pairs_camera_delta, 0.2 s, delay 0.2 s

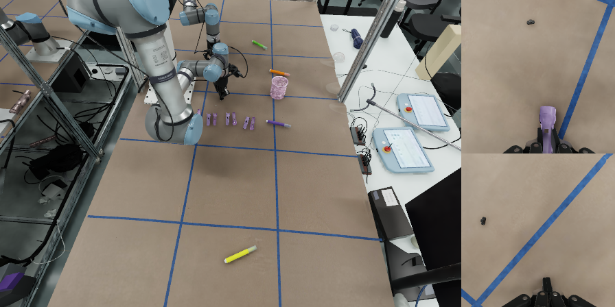R -51 -321 1421, -1 56 83, 58 68 -45, 1. L -103 -567 1572, -1 56 83, -97 20 -15, 16. Camera 1005, 1 -56 -83

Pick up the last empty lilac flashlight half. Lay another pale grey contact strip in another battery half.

R: position x=-4 y=-3 z=-41 rotation rx=+0.3 ry=-3.2 rz=-5.1 grip=-1 | L: position x=+2 y=+6 z=-70 rotation rx=+0.1 ry=-12.2 rz=-18.2 grip=-16
